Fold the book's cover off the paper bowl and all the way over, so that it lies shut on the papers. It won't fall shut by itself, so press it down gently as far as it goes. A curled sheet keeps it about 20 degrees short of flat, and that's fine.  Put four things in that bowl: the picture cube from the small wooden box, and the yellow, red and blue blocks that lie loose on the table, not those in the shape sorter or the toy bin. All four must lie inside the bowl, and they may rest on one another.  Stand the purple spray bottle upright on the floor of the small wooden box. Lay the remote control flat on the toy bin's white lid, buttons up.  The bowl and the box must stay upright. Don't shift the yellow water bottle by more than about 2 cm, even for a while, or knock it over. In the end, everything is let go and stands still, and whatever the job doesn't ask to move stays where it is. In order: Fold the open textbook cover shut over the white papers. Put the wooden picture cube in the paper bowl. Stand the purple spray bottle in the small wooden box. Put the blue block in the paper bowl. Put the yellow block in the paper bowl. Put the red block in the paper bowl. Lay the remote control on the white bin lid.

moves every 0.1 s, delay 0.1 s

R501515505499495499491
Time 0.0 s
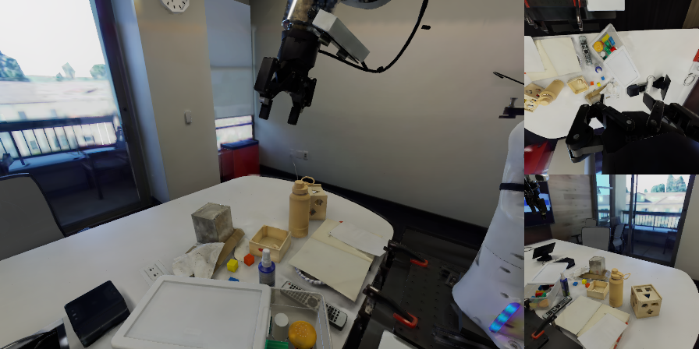C520 R509516366474596494431477431088e635442318

R502530509498491498491
R503554517496481496478
R502571523495473495486
R500581526493465493473
R498585526491460492483
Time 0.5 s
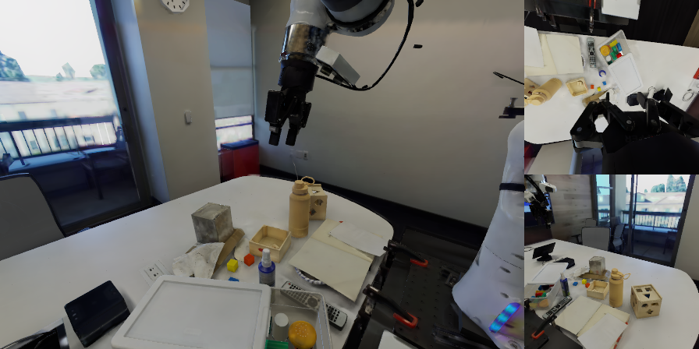C520 R512531371482598488445480419066e628440324

R495582525490458492472
R491577526490456492480
R488572525489455492477
R488568526489455490486
R489566528490454489475
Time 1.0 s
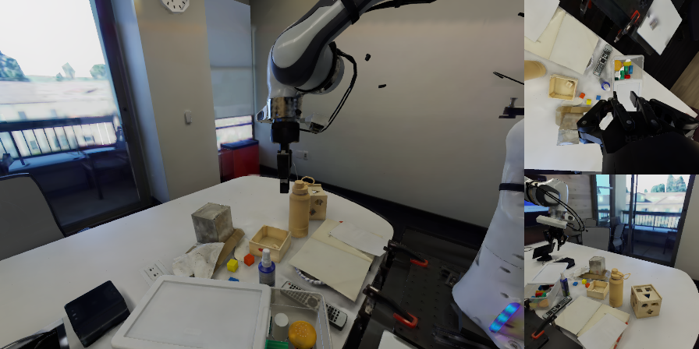C520 R515562379504596474490474404032e603442341

R489566530491454489484
R489567532491454489477
R489567532491454488483
R489569532491454488492
R488571533491454488500
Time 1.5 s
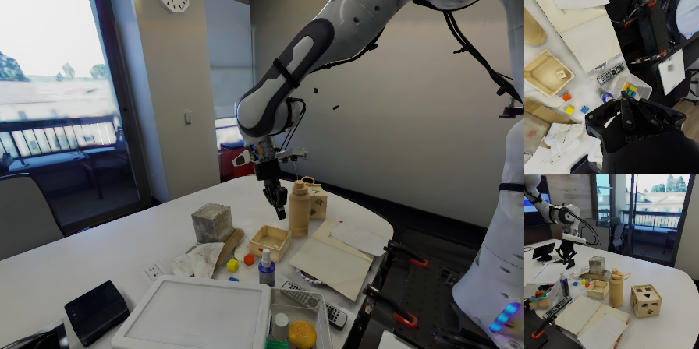C520 R515588388532591475540462416000e577456356

R487576534490454489500
R487579535490454489500
R487581535491458489500
R487581535492461490500
R487571531494469491500
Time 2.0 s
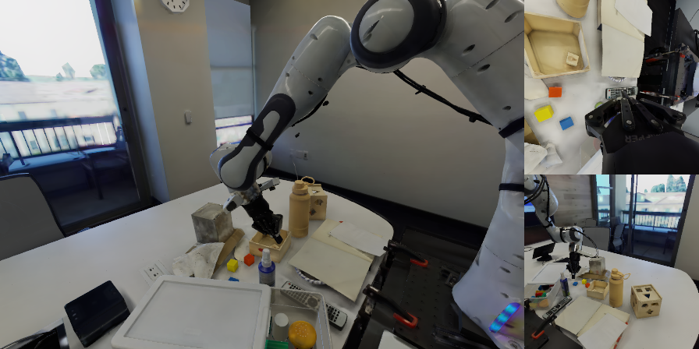C520 R514617399554583491572448454000e558480365

R488562527495474493500
R491549520497484495500
R494541516498491497500
R495531512499495498500
R496525511500497499500
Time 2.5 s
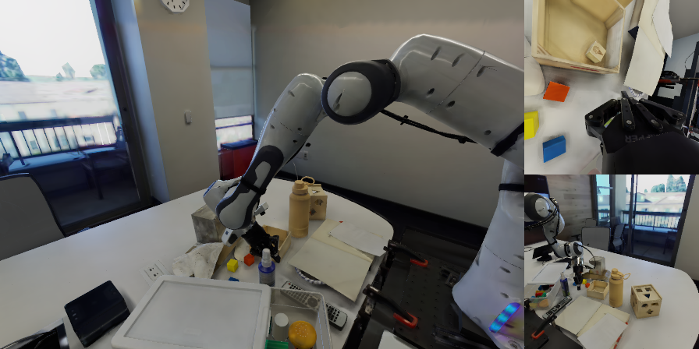C520 R514638404561579501577441475000e549500367

R496515510
R495507509
R494502509
R494499509
R495498508
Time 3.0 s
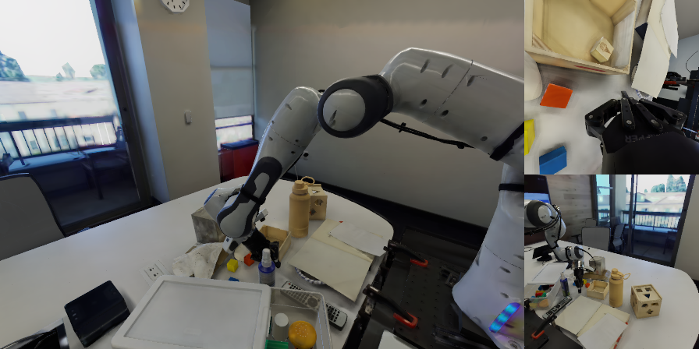C520 R514645405562579501577440476000e548507368

R497499506
R499500504
hold
hold
hold
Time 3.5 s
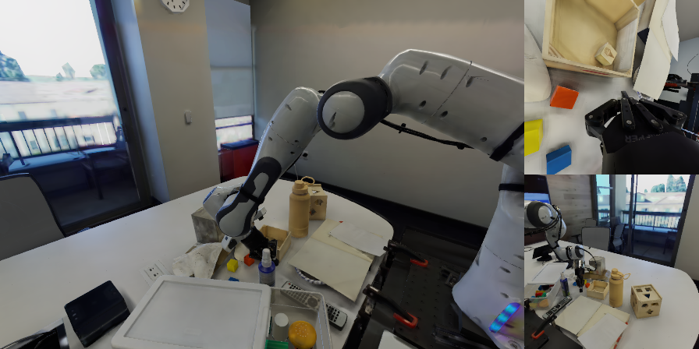C520 R513645407561579502577441477000e548507368

hold
hold
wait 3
R505504499
R511509499
R517513498
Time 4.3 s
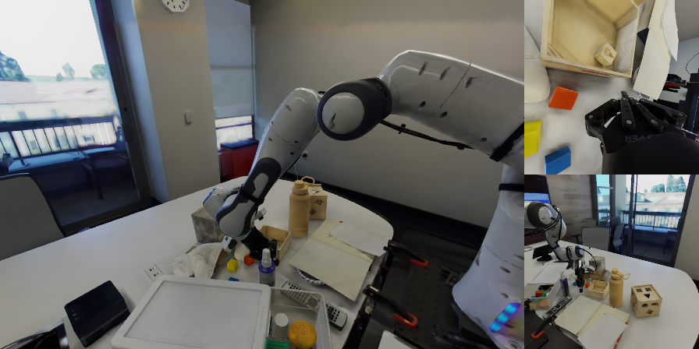C520 R513645407562579502577440477000e548508368

R521516498
R521514499
R519511499
R518507499
R517504499
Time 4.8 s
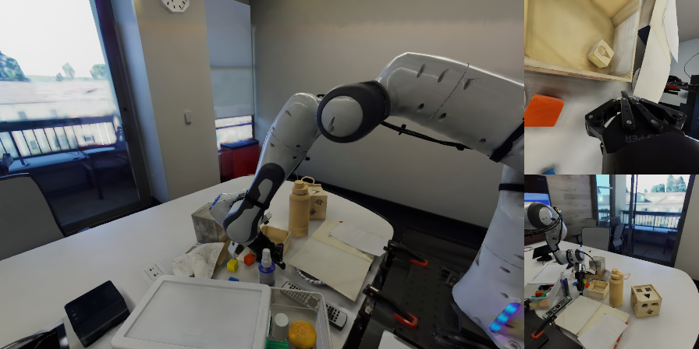C520 R519649407564577503576439477000e548509369

R513501498
R508498497500501503500
R505488497500501503500
R504479497500501503500
R506470497500501503500
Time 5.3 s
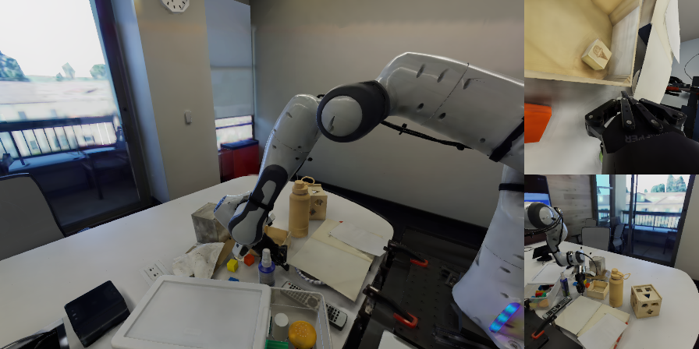C520 R522651408564577503576438478000e548508370

R508464496
R515458496
R522453495
R530449496502504504500
R536446496504507506500
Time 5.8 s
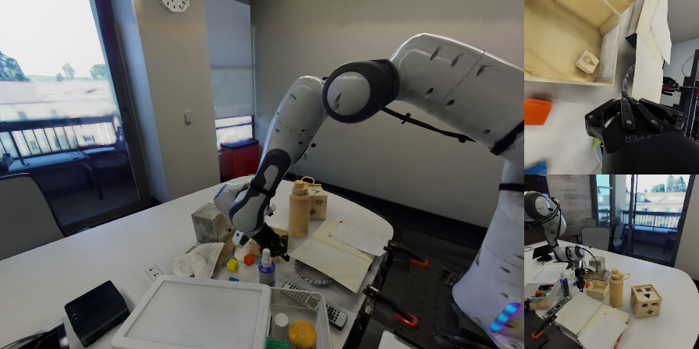C520 R523640409563578503576439477000e551498369

R545443498511514511500
R553441500516521515500
R564442502521524517500
R576444503524526518500
R581452505523529520500
